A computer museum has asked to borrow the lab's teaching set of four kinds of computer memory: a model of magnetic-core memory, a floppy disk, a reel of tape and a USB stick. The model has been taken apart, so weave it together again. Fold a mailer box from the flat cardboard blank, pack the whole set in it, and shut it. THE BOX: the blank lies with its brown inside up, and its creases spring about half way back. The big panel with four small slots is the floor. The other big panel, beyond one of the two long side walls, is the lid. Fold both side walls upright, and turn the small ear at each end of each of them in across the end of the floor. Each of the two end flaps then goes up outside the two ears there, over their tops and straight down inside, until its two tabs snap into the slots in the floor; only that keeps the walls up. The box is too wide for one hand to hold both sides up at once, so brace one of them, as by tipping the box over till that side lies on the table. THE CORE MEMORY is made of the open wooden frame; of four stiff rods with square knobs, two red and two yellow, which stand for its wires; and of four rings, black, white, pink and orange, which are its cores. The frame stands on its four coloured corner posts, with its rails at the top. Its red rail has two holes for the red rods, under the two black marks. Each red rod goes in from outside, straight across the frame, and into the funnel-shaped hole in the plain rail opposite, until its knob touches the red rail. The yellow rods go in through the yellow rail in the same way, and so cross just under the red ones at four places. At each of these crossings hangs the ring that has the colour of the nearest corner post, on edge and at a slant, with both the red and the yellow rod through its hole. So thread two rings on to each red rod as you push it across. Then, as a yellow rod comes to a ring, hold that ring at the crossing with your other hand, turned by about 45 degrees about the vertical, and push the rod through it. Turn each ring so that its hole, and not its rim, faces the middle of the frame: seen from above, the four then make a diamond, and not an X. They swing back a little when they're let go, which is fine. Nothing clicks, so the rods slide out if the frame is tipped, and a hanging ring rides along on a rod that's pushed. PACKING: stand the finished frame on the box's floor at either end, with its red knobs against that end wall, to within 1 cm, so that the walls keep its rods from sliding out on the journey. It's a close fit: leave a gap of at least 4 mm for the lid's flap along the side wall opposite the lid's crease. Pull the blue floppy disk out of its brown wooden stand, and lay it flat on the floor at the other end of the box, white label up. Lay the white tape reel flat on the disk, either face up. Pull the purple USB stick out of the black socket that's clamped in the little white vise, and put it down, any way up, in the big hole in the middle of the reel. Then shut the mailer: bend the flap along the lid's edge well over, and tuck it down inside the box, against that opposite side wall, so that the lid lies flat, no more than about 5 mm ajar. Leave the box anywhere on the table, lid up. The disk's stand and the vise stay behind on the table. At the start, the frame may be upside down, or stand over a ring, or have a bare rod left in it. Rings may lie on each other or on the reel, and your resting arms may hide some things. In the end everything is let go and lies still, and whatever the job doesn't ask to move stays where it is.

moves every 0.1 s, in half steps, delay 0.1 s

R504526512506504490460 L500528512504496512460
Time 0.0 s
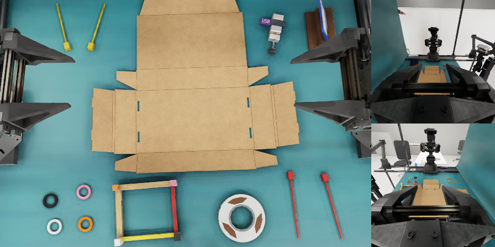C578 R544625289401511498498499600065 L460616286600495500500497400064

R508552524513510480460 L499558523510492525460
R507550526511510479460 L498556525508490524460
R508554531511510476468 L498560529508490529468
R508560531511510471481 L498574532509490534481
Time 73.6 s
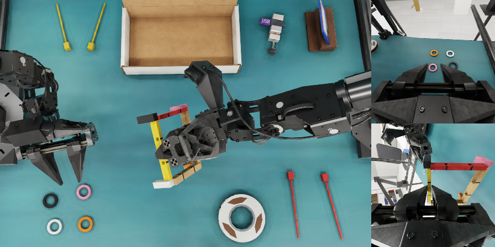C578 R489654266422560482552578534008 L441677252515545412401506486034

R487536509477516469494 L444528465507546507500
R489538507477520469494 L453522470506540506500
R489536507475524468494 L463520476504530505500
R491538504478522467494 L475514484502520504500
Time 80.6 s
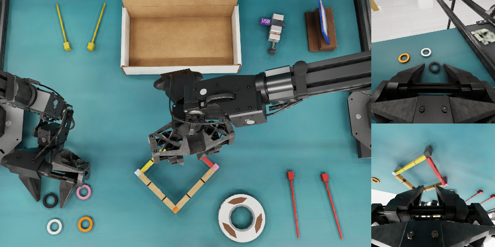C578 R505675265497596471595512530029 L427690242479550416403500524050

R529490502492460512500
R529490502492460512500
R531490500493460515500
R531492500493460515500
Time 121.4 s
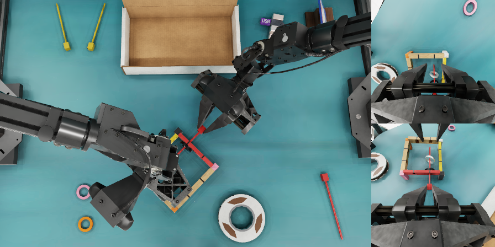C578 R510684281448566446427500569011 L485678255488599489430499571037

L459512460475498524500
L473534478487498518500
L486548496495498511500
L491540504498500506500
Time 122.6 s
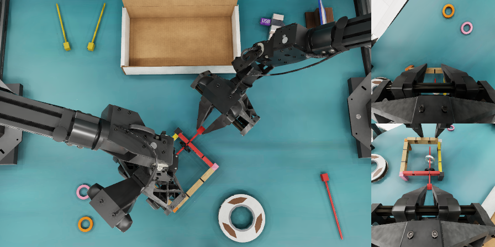C578 R510684280447566446429500570011 L480683249476594476430500571037

R481500481
R482500484
R481500485
R484500488
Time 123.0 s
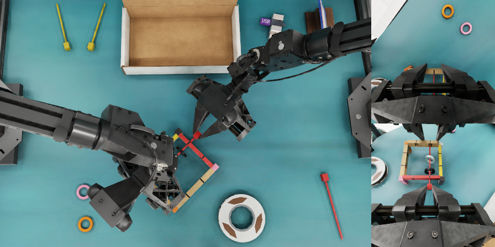C578 R507684278448566447428500570011 L479683250476594476430500571037

R484500488
R484500488
R484500488
R488500492
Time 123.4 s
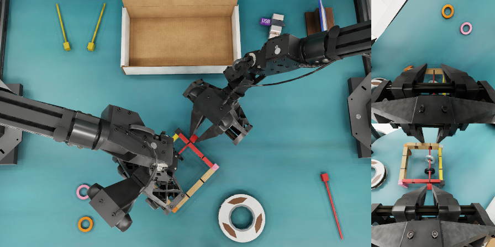C578 R506684276448566447428499570011 L479683250476594476430500571037

R490500496
R492500497
R495500497
R495500497
R495500497
R495500497
R497498498
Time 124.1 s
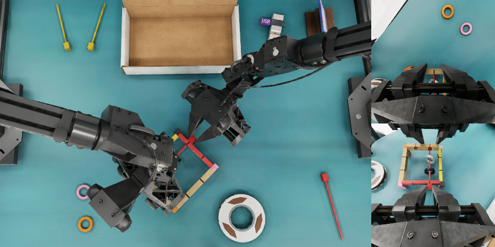C578 R505684275448566447428500570011 L479683249475594476430500571037

hold
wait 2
R498500499500500500516 L489474498493496503500
R498500499500500500516 L475452494490492505500
R498500499500500500513 L461460494480484509500
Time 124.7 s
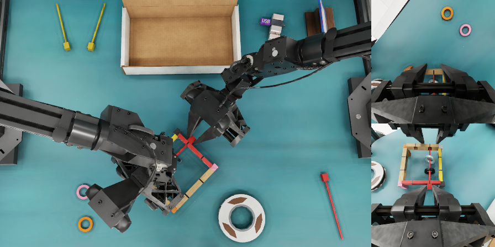C578 R505684275448567447428499570019 L478682249474593475429500570037

R498496503 L450480497473476513500
R498498506 L446498499469474516500
R498498506 L446504499466472516500
R515472507500496500500 L449506498469474516500
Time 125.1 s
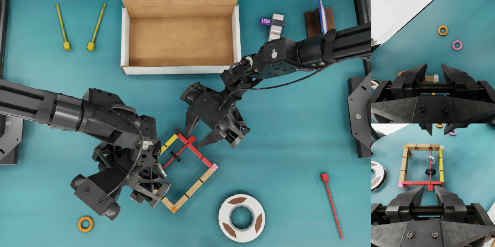C578 R504684274448567447428500569026 L469680249471586458420503560037

R530446505500492500500 L449504498470474514500
R529444507501492503500 L463500498477482509500
R552472497502484501500 L468502498479482510500
R574498488501476498500 L464504496478482512500
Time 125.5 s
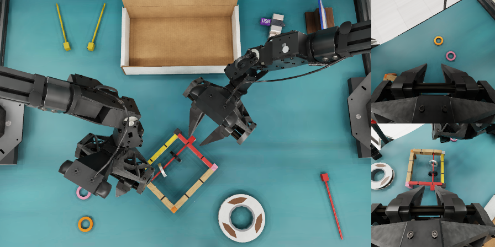C578 R508677274450566444425499566026 L461681249471576441413504548037

R579506484501474498500 L466504497479482510500
R582506483501472498500 L463504498476482511500
R587508482501470498500 L461502499476480511500
R583510482501472498500 L462504500478482512500
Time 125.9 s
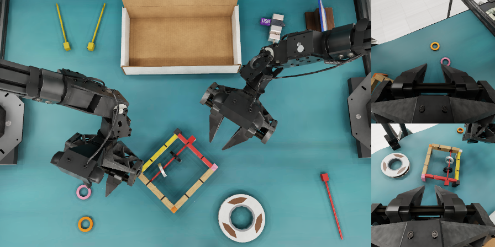C578 R520678271461567437415499553026 L455682249473566430408504539037

R585510483501472498500 L469502500482486510500
R587510482501472498500 L473502497483488508500
R585510483499472497500 L478502498486490508500
R586510481499472497500 L481504497487492509500
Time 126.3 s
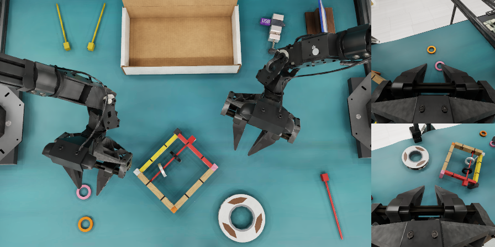C578 R533679268472567432407498536026 L450683249477558422405503531037

R588512480499470497500 L482504498490494508500
R584510480499472497500 L485504498491494506500
R586512481499472497500 L487502499491494506500
R591512480499470497500 L488502497492496505500
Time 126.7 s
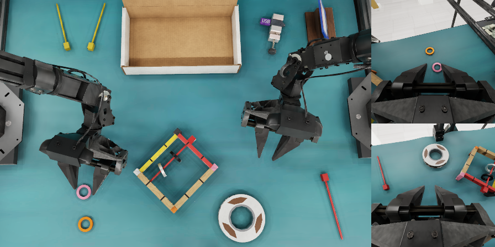C578 R545680265483567428402498521026 L448683249478554419404502527037

R587512479499472497500 L488502497494498506500
R588512478500472496500 L489502498495498504500
R590512477500470496500 L489502498495498504500
R587512475499470494500 L491500499495498504500
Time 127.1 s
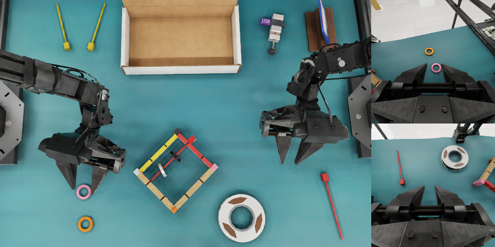C578 R559681262496568427400498503026 L447683249479552417403501525037

R564510481499480494500 L492502497
R556510483499484494500 L494500498
R554508487498484496500 L494502498
R555508485498484496500 L494500498
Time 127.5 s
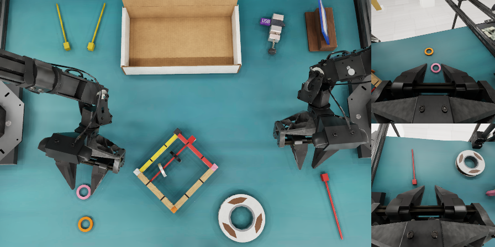C578 R567682260504568427400498492026 L447683249479551417403501525037

R548506488499486494500 L496502500
R544506487500488496500
R540506490500490496500
R537506490499490494500
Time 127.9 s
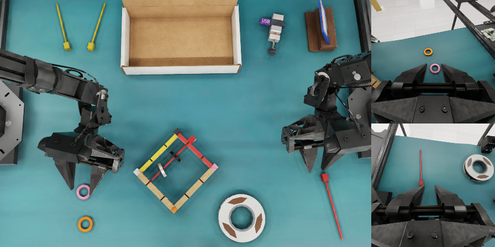C578 R572683258510568428401498485026 L446684249479550416403500525037

R537508490498490496500
R537506490498490496500
R534506491499492494500
R528506494499496494500
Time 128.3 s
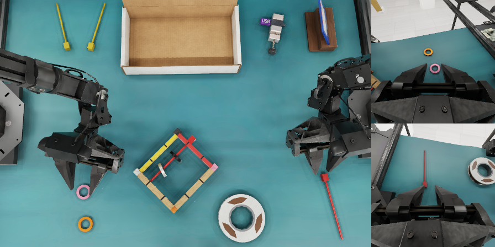C578 R575683258512568428402497481026 L446684248479550416403500525037

R525504494499496494500
R522504495
R522504495499498494500
R519504496
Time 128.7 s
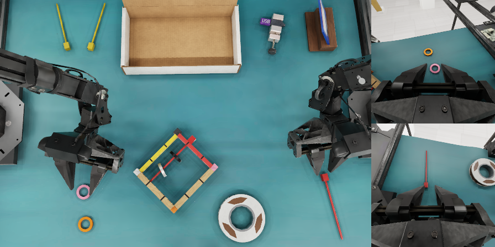C578 R576683257513569428402498479026 L446684249479550416403500525037

R517504496
R509502496
R506502499
hold
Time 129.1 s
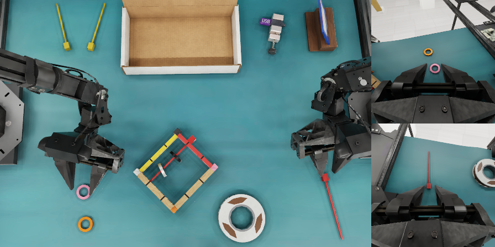C578 R578683257515568428402499479026 L446684249479550416403500525037

hold
hold
R502512497500500500509 L498510496500500500513
R504520493498500499509 L497518493500500500513
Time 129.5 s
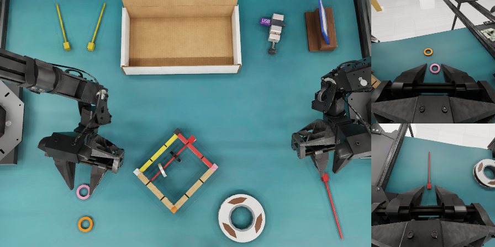C578 R579684257515568428402499479028 L446684249479550416403500525040

R504524493498500499505 L495522492500500500508
R503520495 L495518492
R502516497 L496516491
R500516496 L496516491
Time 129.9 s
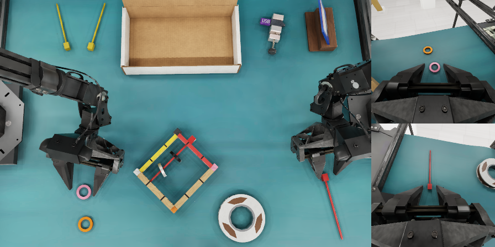C578 R579687256516567428402499478034 L446687248480550416403501524050

R500518496 L495516490
R502518494 L495516490
R500516496 L496514491
R502510497 L497510493
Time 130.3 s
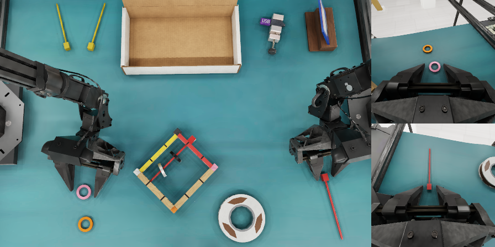C578 R579690255515567428402499478034 L446689248480550416403501524050

R501506498 L497504493
L496502495
L496502495
L497500493
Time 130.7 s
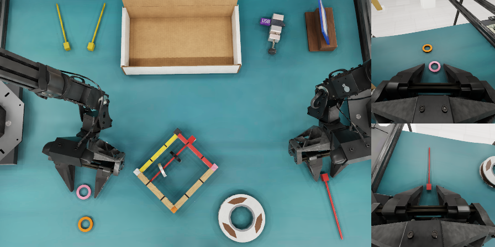C578 R579691255515567428402499478034 L446690247480550416403500524050

L497502493
L498500496
hold
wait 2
R500500500500500500467 L498500499500500500460
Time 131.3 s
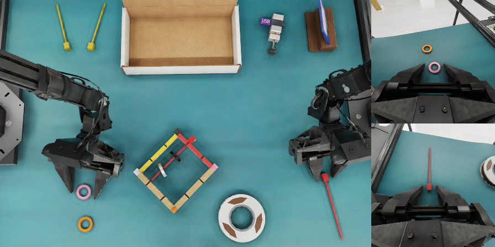C578 R579691255515567428402499478034 L445690247479550416403500524050

R500500500500500500467 L498500499500500500460
R500500500500500500480 L500500500500500500463
R502500501501500498490 L500500500500500500470
R500500500500500500490 L500500500500500500470
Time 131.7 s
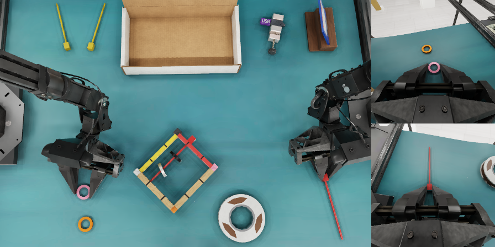C578 R579691255515567428402499478011 L445690247479550416403500525031

R500500500500500500490 L500500500500500500470
R498474503 L504472500
R497450505 L506446502504500498490
R478452524499514502490 L516430505515506491490
R456470543500530504490 L526428507527512484490
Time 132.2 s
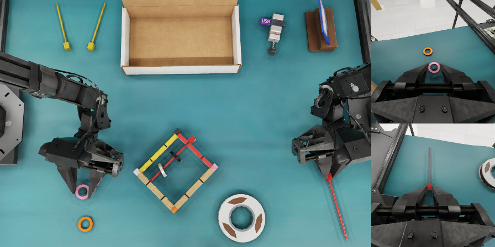C578 R580686255516567428402501479011 L446685247479552417403500525030

R435486561500542504490 L541434510533516478490
R429490566500544504490 L556438512537516476490
R428492568500546504490 L570450516537514476490
R427494570499546502490 L579460517538514474490
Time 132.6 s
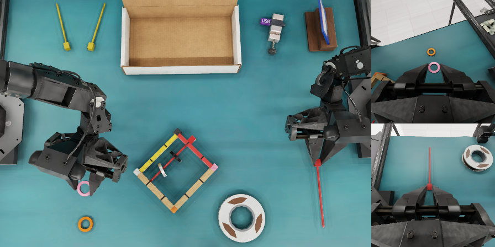C578 R572684264500567426400500500011 L451675249478569431406503534030

R427496570499546502490 L585472519538514474490
R429496571501546503490 L590476519536514473490
R428496573500546504490 L593482518536514473490
R428496575500546504490 L593488521537512476490
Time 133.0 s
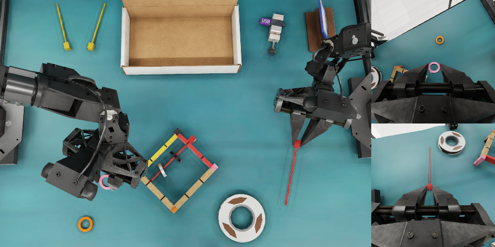C578 R563684273483566427403501523011 L462671251481583448410507543030

R428496575500546504490 L594492520537512476490
R427494577501548503490 L595492518535514475490
R428494575501546503490 L597490519536514473490
R430494576500546504490 L596490521536512473490
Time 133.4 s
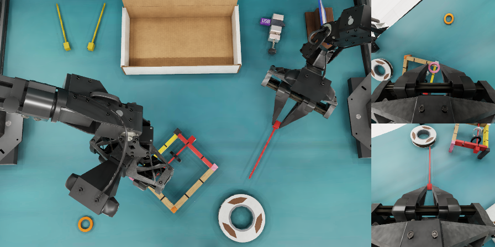C578 R551684285462566435414501551011 L477672256489595472416506554030

R435492561500538504490 L595490518536512473490
R441492545501532503490 L595492518536514473490
R458492528502518504490 L569490511523508482490
R467492510502508504490 L563494509521506482490
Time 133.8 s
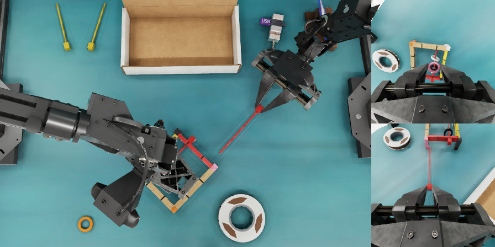C578 R542685293450566444427502568011 L490673259498600493422503563031

R471492501 L562496511522506481490
R473492497 L563496509520508480490
R477492502 L547490504512504484490
R480492506 L543490503510502485490
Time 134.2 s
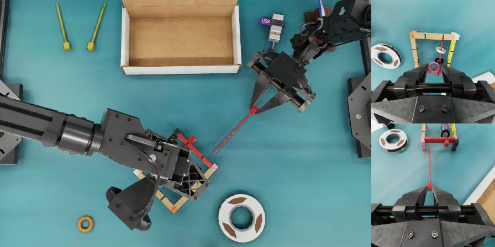C578 R539685292449566445427502569011 L497675261505600505426500567031

R481492507 L542492505511502486490
R481490507 L541494502511504486490
R484490506 L536492499509504486490
R483490508 L536490499506502487490
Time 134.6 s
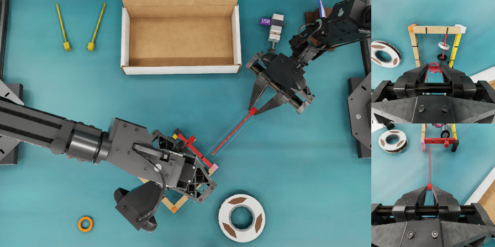C578 R539685292449566445428502569011 L501677262509599512428498569031

R481490507 L533488500506502487490
R481490507 L535488501506502487490
R483490508 L533486500506502487490
R485490509 L528484497503500488490
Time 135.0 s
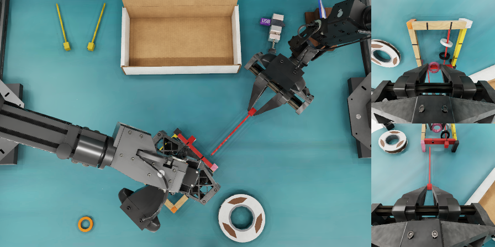C578 R538685291449566445428502569011 L504679263511598516429497570031

R485490509 L523482498501498491490
R485492509 L521480497499498490490
R489494507 L519480496498498492490
R492496505 L518482497498498492490
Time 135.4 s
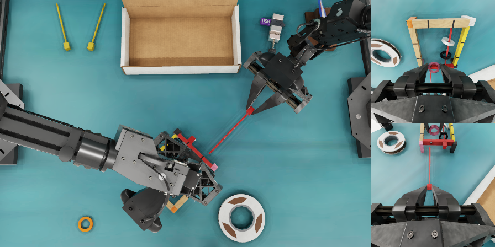C578 R537684292448565445428501569011 L505679263513598518429496571031

R497498501 L519480496498500492490
L514482497500500493490
L508488498
L506492499
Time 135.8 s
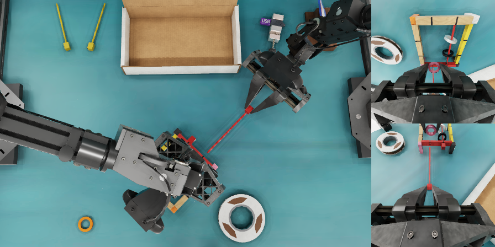C578 R537684292447565446428500570011 L506678263515597518429498570031

L503494499
L501494498
L501494498
L502494501
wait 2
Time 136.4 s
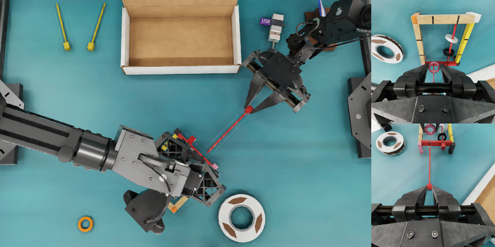C578 R537684292447565446428500570011 L507677262516597518429499570031

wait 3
L502504501
L502514501
L502518504
L502522504
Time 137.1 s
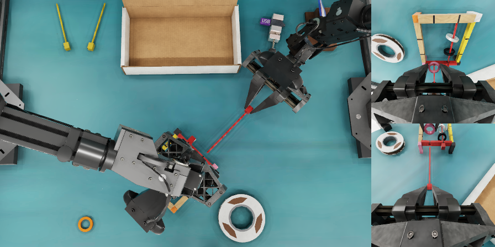C578 R537684292447565446428500570011 L507677262517597517429500570031

L498530506
R499498502 L498536506
L496538507
R498498499 L496540507
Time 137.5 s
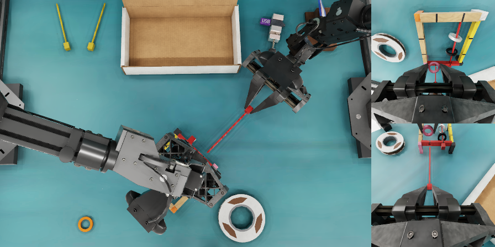C578 R537684292447565446428500570011 L509678262519597517429501571031

L493540507
L492540509
L491540511501498506490
L491534511501498506490
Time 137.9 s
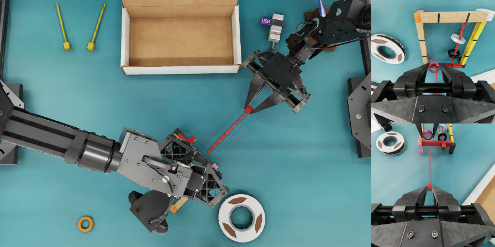C578 R536684292447565446428500569011 L509680262519597516430502571031

L491530511503498507490
R498500499 L488528511503498507490
L489524510503498507490
R494500494 L489524510501498506490
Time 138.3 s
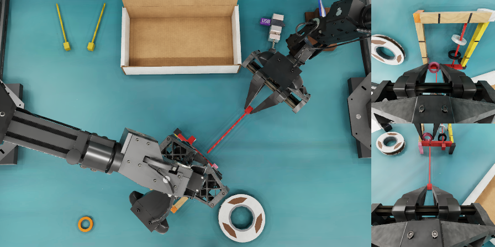C578 R536684292447565445428500569011 L510682262519597517429502571031

R493500493 L489524510501498506490
R491500492 L492518509
R491502492 L496512507
R490502494 L498506503
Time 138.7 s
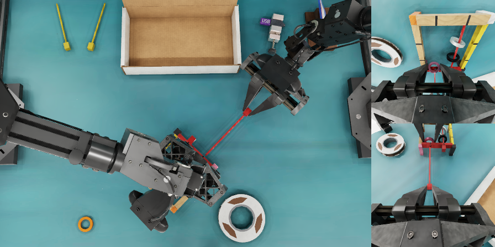C578 R535683291447565445428500569011 L509684262517597517429500570031

R491502492 L499504502
R489502491
R490504489
R489504488
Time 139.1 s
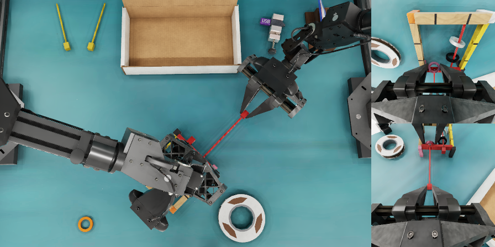C578 R534683289447565446428499569011 L508685263517597517429500570031

R488504490
R487504487
R489506488
R488506490 L497502501
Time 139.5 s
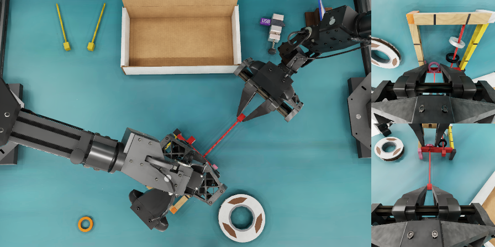C578 R532683287447565446428499569011 L508685263517597517429500570031

R488506490 L499502502
R489506488
R487504487
R487504487 L500500500
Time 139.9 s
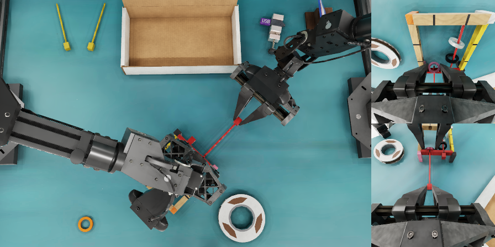C578 R530683285447565446428499569011 L508685263517597517429500570031

R488506490 L500502500
R489506488
R488506490
R488506490
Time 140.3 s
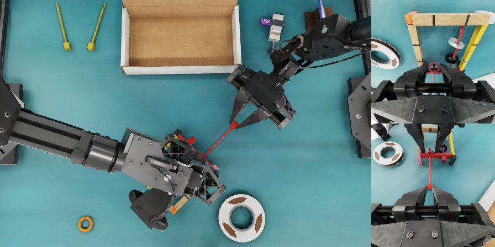C578 R528683283447565446428499569011 L508685263517597517429500570031

R487506487
R486506489
R486504489
R489506488
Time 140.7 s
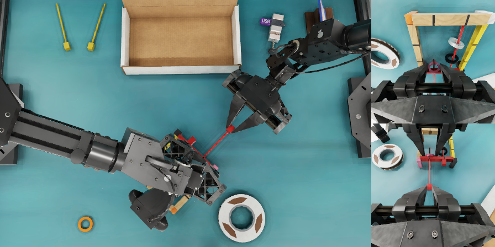C578 R526683281447565446428499569011 L508685263517597517429500570031

R489506488
R488506490
R488506490
R487504487
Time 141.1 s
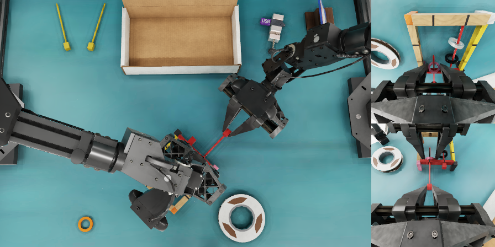C578 R524683279447565446428499569011 L508685263517597517429500570031

R487504487
R486504489
R488504490
R488506490
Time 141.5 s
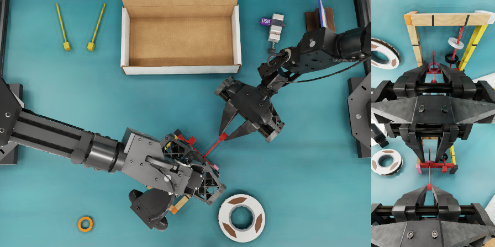C578 R522683277447565446428499569011 L508685263517597518429500570031

R488506490
R486506489
R486504489
R486504489
